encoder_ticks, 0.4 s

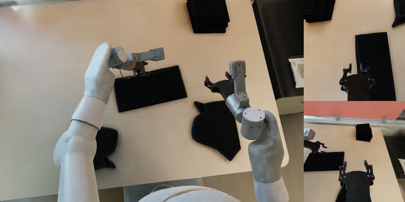R joints -8 19 0 -127 29 62 -11, 461 -220 191, 80 10 -58, 14 -99 2, 71. L joints -57 8 52 -39 11 16 -61, 582 42 58, 19 -45 -87, -98 -13 -14, 36. Camera 170 56 1032, 26 -3 -97, -10 -100 0
1951,2266,2046,605,2373,2749,1918,71,1403,2141,2644,1601,2175,2235,1349,36

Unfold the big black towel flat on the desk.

1951,2266,2046,605,2373,2749,1918,71,1409,2125,2645,1647,2177,2205,1368,36
